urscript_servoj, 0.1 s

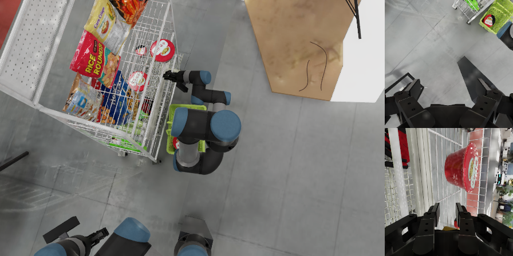R joints -263 104 -94 -111 -31 -167, 391 -607 -432, 86 1 -51, 51 0 86, 26. L joints -205 -117 115 -89 -90 18, 330 246 296, 0 0 -100, -68 -74 0, 85. Camera 61 18 1297, 5 -20 -98, -97 -25 0
servoj([-4.5941, 1.8193, -1.6422, -1.9440, -0.5380, -2.9147]) # right
rq_move(177) # right
servoj([-3.5752, -2.0362, 2.0153, -1.5507, -1.5710, 0.3120]) # left
rq_move(0) # left

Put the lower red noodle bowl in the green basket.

servoj([-4.5724, 1.8437, -1.6407, -2.0025, -0.5436, -2.8740]) # right
rq_move(199) # right
